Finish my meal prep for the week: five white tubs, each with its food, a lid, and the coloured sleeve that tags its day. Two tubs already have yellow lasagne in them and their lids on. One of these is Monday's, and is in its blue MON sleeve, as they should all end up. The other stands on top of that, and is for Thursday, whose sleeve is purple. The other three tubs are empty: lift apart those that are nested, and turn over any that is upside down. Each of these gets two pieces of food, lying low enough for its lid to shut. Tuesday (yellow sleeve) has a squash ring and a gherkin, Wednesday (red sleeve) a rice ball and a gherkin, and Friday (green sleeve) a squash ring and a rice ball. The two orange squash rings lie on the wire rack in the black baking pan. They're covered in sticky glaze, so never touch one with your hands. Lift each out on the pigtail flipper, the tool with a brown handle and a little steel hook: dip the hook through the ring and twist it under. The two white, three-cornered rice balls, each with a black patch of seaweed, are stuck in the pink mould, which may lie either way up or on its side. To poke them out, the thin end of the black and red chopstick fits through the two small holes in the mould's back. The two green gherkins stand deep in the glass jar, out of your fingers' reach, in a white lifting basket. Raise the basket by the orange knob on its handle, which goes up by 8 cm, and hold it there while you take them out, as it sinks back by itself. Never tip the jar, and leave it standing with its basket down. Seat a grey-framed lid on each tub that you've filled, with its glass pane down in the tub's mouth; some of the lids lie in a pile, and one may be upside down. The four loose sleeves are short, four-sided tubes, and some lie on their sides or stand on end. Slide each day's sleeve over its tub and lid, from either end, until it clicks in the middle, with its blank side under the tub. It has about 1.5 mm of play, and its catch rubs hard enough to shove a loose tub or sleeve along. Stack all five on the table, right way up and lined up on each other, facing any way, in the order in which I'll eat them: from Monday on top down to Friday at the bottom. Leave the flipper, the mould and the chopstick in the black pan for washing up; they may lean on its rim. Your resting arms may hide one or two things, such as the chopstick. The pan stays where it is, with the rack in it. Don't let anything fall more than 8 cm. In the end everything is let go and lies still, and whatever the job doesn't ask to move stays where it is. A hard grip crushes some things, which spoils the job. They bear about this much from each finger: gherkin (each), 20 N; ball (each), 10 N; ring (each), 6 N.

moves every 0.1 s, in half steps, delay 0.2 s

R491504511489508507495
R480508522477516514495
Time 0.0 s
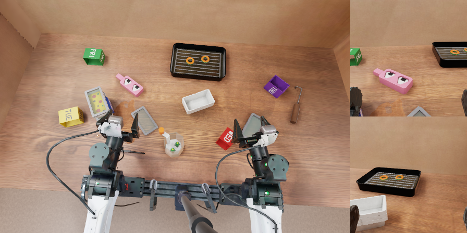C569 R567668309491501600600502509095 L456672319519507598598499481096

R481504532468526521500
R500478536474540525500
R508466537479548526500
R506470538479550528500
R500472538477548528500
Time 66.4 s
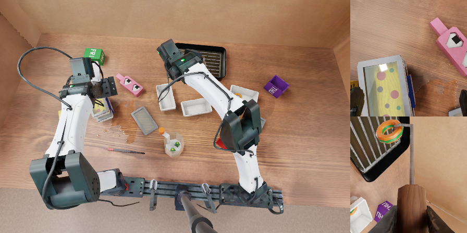C569 R530666370556551565511418556024 L430677348487583555598502521091

R479468446493496509490 L507492509
R479482436489496507490 L505498506
R480488446491498507490 L502502502
R480494438491498509490 L502504500
R483504429489498507490
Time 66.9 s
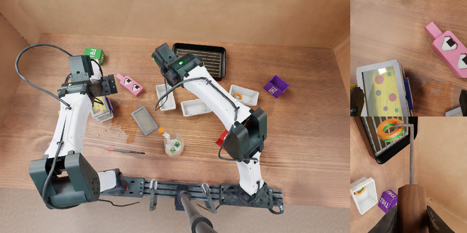C569 R526659357553556563509422562024 L431675350489582556598501518091

R488512437486498505490
R485516433486498503490
R487522427482498502490
R487524435484498502490
R483528435486498505490
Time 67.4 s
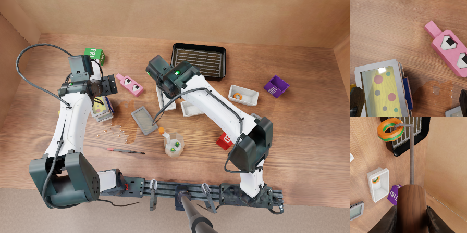C569 R524658343551561560508427568024 L431676350489582556598501518091

R488532437484500504490
R490534439484500502490
R492530459488500501490
R495530468488500501490
R499530472488502501490
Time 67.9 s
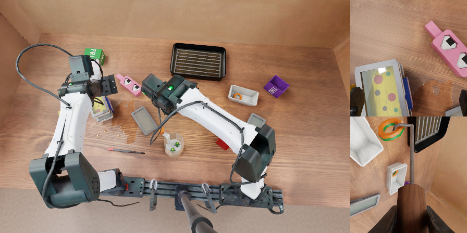C569 R520662331549566557507431572024 L431676350489582556598501518091

R499530472490500499490
R497530474490500499490
R498526478490500499490
R498524482492500501490
R498522482492500501490
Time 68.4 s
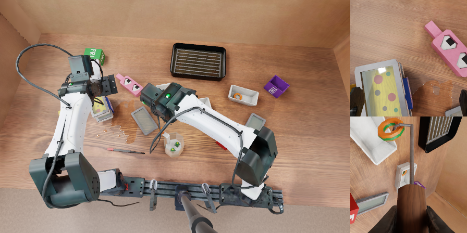C569 R520666326549568555507434575024 L431676350489582556598501518091

R496522482492500501490
R496520484492500499490
R497518490494500499490
R499516494
R500514496
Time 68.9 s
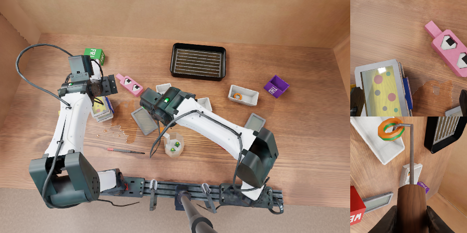C569 R520668324548569554507435576024 L431676350489582556598501518091

R500512496
R500510496
R500510496
R500510496
R500508496
R500508498
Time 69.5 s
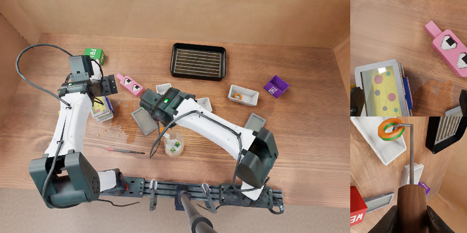C569 R520668324548569554507436576024 L431676350489582556598501518091

R500506500
R500506500
R500504500
R500504500
R500504500
R500504502
R500504502
R500504500
R500504500
R500504500
R500504500
R500520502498502500490 L523512510496488496494
R502536502 L546524520491474493495
R502548502498504502490 L563532526489462491500
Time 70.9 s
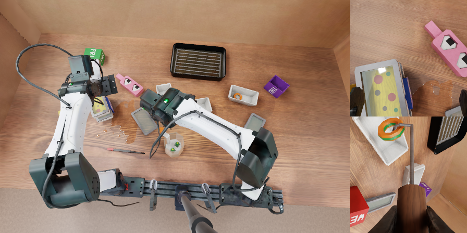C569 R520669323548570553507437577024 L431676350489583555598500519089

R504552500 L561532528489454491500
R504550502500506504490 L553528529491446493500
R504548502500506504490 L551526531493444493500
R504532502500506504490 L551528529493442495500
R504516502 L553526529493444495500
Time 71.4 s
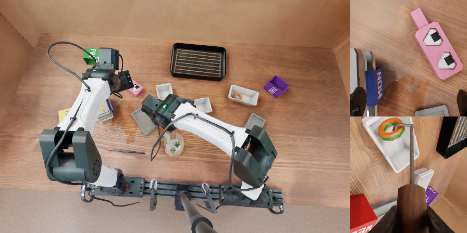C569 R520680323548571552508437578024 L446684355484590541592499539087

R506506503501512510490 L555528531495444494500
R511506505500520518490 L556530533495444492500
R513508505500528524490 L549542531495448494500
R517508504501532528490 L543552530497452494500
R517506504501534530490 L526538518500466498500
